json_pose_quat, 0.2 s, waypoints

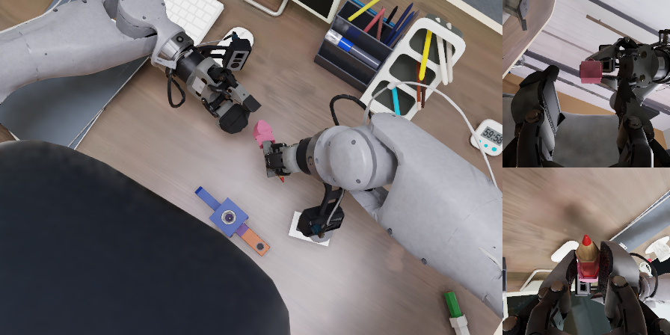R 342 7 208, -11 47 -88, -69 60 41, 21. L 383 86 200, -14 -98 -12, 39 -16 91, 51. Camera 194 -44 967, 15 9 -98, 54 -84 0
{"right": {"position": [0.342, 0.007, 0.208], "rotation": [0.041, -0.376, 0.893, 0.246], "gripper": 0.021}, "left": {"position": [0.383, 0.086, 0.200], "rotation": [0.638, 0.741, 0.106, -0.183], "gripper": 0.051}}

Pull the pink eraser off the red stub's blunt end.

{"right": {"rotation": [0.040, -0.376, 0.892, 0.246], "gripper": 0.000}, "left": {"position": [0.377, 0.058, 0.198], "rotation": [0.636, 0.743, 0.098, -0.186], "gripper": 0.046}}
